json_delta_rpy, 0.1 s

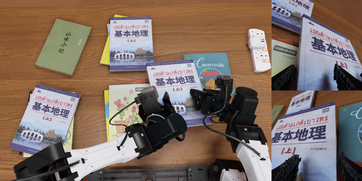R 279 -196 135, 71 43 -56, 17 -87 -45, 53. L 258 -50 149, 85 -18 -50, 9 -88 47, 53. Camera 32 35 897, 32 -1 -95, -3 -100 0

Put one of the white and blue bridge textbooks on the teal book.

{"right": {"position": {"x": 5.2, "y": -12.5, "z": -2.4}, "rotation": {"roll": 0.2, "pitch": -0.2, "yaw": -0.7}, "grip": 0.58}, "left": {"position": {"x": 5.1, "y": -12.7, "z": -1.2}, "rotation": {"roll": 0.0, "pitch": 0.0, "yaw": -0.9}, "grip": 0.58}}
